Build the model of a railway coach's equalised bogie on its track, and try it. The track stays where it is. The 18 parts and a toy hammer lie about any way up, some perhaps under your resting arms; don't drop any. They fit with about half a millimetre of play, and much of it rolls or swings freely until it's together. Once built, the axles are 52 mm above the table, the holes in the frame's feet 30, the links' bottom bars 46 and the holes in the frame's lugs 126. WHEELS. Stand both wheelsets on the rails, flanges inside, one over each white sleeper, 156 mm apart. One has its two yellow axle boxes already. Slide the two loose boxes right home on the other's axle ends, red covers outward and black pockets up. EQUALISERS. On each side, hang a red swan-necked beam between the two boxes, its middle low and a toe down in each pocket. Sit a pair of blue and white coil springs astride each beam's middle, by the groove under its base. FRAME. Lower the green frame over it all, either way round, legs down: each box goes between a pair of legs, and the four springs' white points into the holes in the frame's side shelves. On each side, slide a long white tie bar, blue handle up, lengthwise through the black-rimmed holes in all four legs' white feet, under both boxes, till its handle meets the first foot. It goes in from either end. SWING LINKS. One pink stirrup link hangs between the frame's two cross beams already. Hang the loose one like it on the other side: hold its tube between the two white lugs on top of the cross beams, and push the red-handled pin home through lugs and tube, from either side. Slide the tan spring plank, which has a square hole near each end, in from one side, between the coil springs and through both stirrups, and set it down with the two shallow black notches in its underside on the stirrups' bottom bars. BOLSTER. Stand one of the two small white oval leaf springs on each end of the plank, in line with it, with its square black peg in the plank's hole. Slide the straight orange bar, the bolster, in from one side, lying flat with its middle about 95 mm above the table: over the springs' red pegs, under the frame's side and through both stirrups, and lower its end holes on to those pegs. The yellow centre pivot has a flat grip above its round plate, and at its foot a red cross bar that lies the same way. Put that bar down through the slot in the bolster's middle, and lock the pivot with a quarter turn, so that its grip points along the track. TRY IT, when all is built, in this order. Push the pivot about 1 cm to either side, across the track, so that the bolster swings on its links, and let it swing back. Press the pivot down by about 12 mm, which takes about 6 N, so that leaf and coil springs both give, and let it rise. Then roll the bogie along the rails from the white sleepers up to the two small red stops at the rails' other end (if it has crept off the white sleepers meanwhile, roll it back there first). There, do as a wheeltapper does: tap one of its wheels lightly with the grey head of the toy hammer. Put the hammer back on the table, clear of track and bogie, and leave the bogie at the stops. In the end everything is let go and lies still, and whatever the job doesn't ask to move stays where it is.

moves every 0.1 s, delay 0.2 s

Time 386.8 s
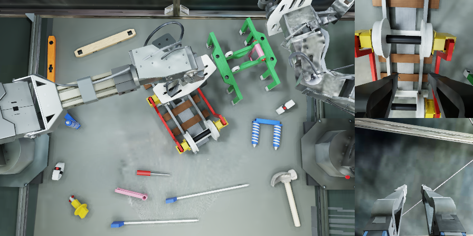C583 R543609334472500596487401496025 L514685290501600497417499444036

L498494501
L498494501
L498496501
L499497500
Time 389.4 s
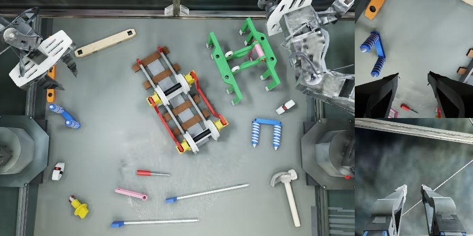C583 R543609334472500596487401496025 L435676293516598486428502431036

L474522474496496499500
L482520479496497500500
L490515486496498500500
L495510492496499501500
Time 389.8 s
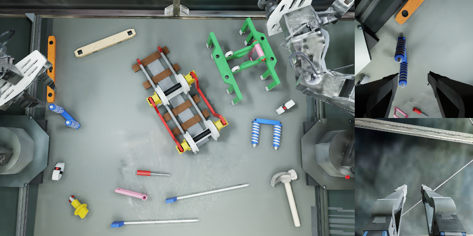C583 R543609334472500596487401496025 L424682284520597486431504428036

L498507496496499501500
L500506498496500501500
L500506498496500502500
L500507498496500502500
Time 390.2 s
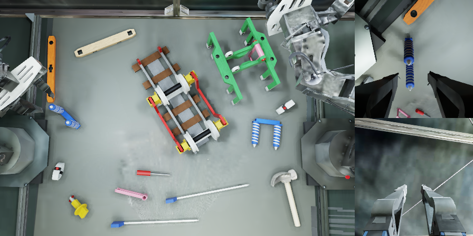C583 R543609334472500596487401496025 L423683283521597487432505427036

L500507498496500502500
L500506499496500502500
L501503499
hold
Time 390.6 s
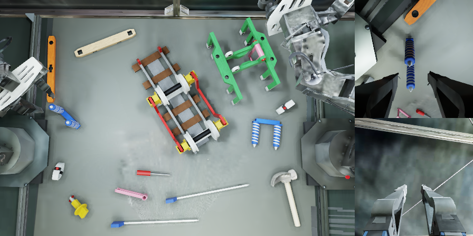C583 R543609334472500596487401496025 L423685282519597484432501427036

hold
hold
hold
L500506500
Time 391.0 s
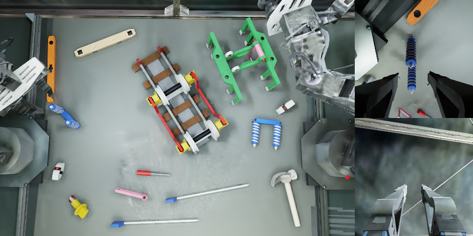C583 R543609334472500596487401496025 L423685282519597483432500427036

L498515499499500500500
L496521499
L496522498
L496519498
L497514498
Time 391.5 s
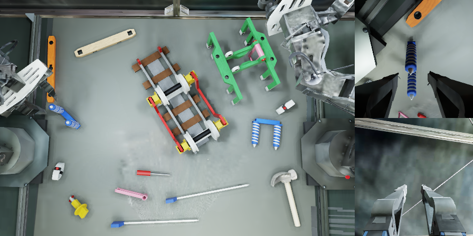C583 R543609334472500596487401496025 L423691282519597482432500427036

L497512498
L498511498
L498511498500500500500
L499510498
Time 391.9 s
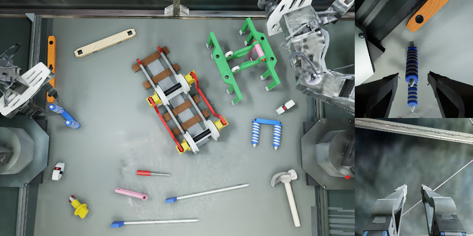C583 R543609334472500596487401496025 L423695282519597482432500427036

L499508498
L499507497
L499508497
L499506497
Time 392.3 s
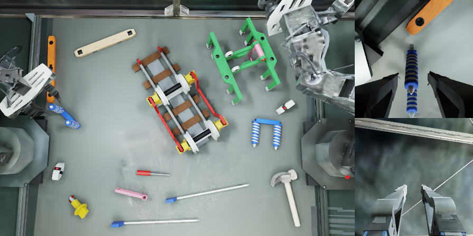C583 R543609334472500596487401496025 L423697282519597483433500426036

L499504497
L499503497
L498503497
L498502497
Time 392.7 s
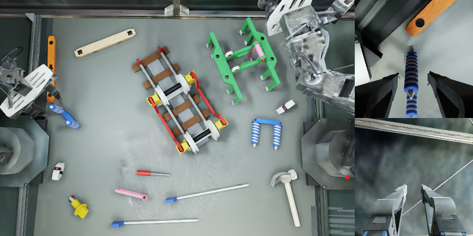C583 R543609334472500596487401496025 L423698282519597483433500426036

L498502498
L499501499
hold
hold
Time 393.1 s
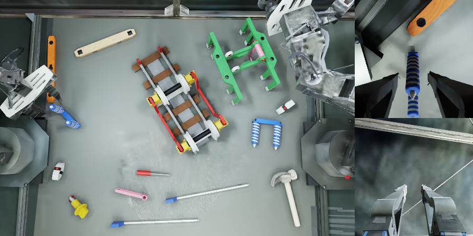C583 R543609334472500596487401496025 L423698281519597482432500427036

hold
hold
L500500500500500500464
L500500500500500500464
L500500500501500500478
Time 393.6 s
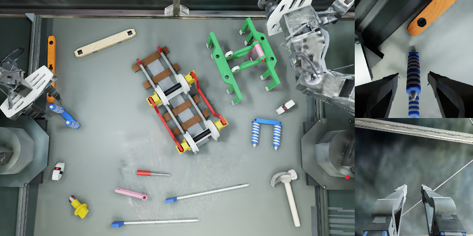C583 R543609334472500596487401496025 L423698281519597482432500427019

L500500500500500500484
L499500500500500500484
L500500500501499500484
hold
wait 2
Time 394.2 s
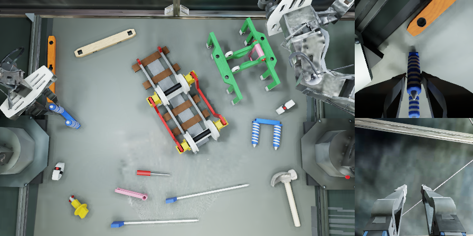C583 R543609334472500596487401496025 L422698281519597483432501427016

hold
L499492503501499499490
L499483506502499499490
L500478499501501499490
L503476495502502499490
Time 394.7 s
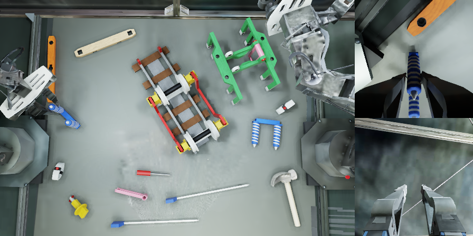C583 R543609334472500596487401496025 L422696281520597483432501427016

L517481491501504499490
L531484490500506499490
L528488494500506499490
L531490496500505499490
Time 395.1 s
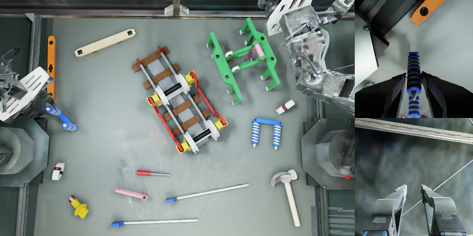C583 R543609334472500596487401496025 L427691277519597482429501430016

L536491499501504499490
L542490498501505499490
L544490498501505499490
L545490499501505498490
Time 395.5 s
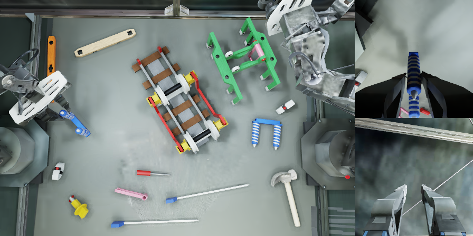C583 R543609334472500596487401496025 L437689275517597481426500433016

L545490500500505498490
L545490501500504498490
L545490501500504499490
L545489500501505498490
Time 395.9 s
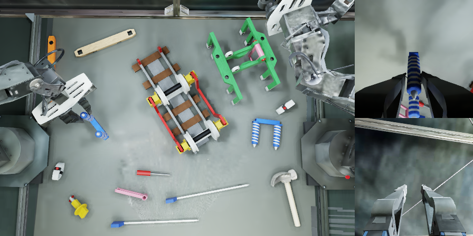C583 R543609334472500596487401496025 L451687274516597480422500438016

L546489500501505498490
L546489501501504498490
L545489501501504499490
L545489503501504498490
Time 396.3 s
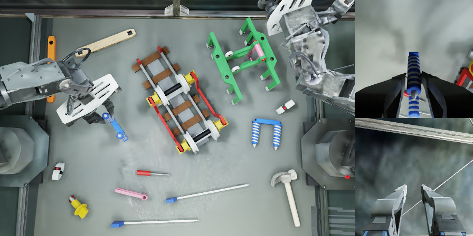C583 R543609334472500596487401496025 L466686273515597480419500442016

L545489503500504498490
L545488504500503498490
L542490505501503498490
L537491505501502498490
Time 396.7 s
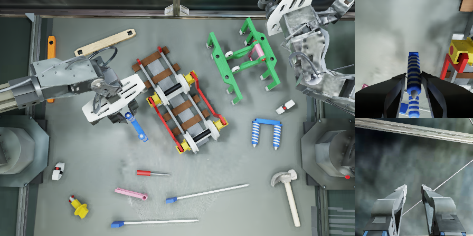C583 R543609334472500596487401496025 L482685274514597478416500446016

L531492505
L524491504500501498490
L519494504
L516495503
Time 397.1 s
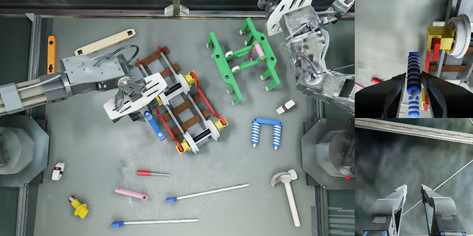C583 R543609334472500596487401496025 L491685275513597478415499447016

L514496503501501498490
L513494503
L511493502
L509494501
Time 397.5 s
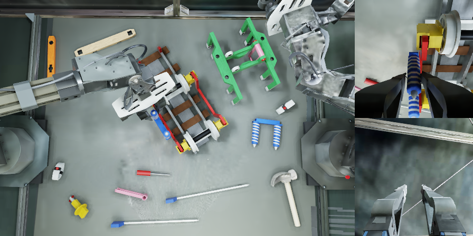C583 R543609334472500596487401496025 L494688276512597478415499448016

L508496501
L507497501
L506494501
L505492501
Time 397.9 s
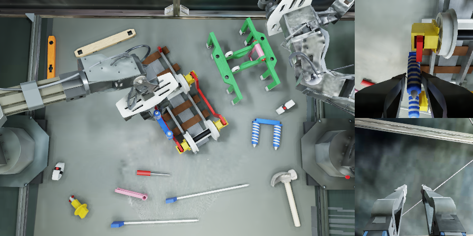C583 R543609334472500596487401496025 L495689276512597478415499447016

L504492501
L504493501
L505492500
L504492501
L504492500
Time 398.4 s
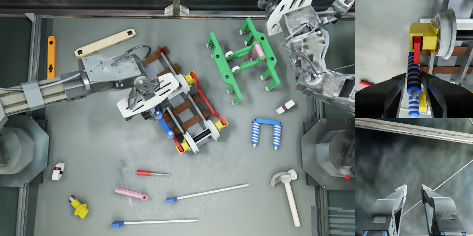C583 R543609334472500596487401496025 L496689276512597478415499447016

L503494500
L503494500
L501496501
L500496500
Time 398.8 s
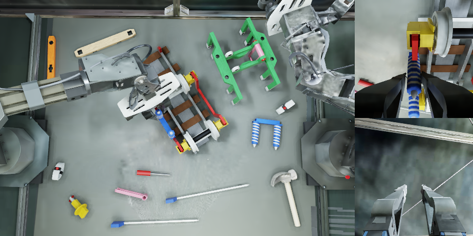C583 R543609334472500596487401496025 L497688276513597479415500447016

L499497500
L500498501
L500498500
hold
hold
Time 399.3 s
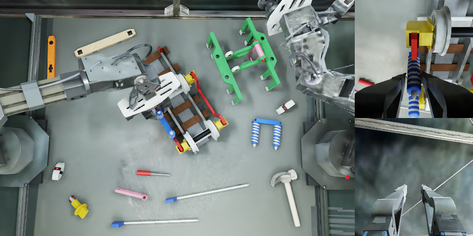C583 R543609334472500596487401496025 L497688276514597479415501448016

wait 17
L500502500
L500505500
L500505500
L499505500
L498506500
L498506499
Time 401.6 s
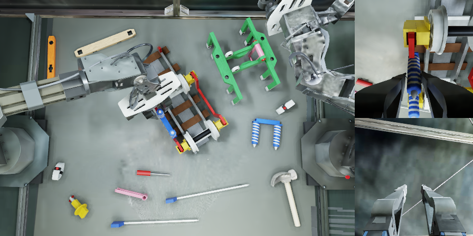C583 R543609334472500596487401496025 L497688276515597479415502448016

L497507499
L497508499
L497509499
L497509498
L496509498
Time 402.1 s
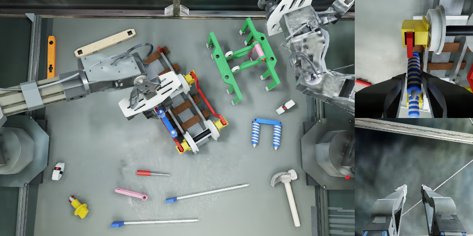C583 R543609334472500596487401496025 L498688277516597480415503448016

L495510498
L496509498
L496509499
L497509499
L498508499
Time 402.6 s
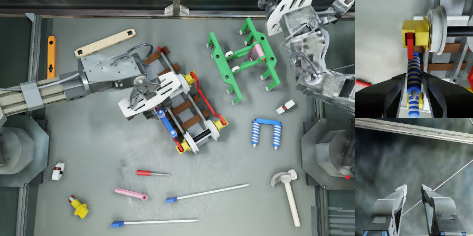C583 R543609334472500596487401496025 L497689276515597479415502448016

L499505499
L499504499
L499505500
L499507500
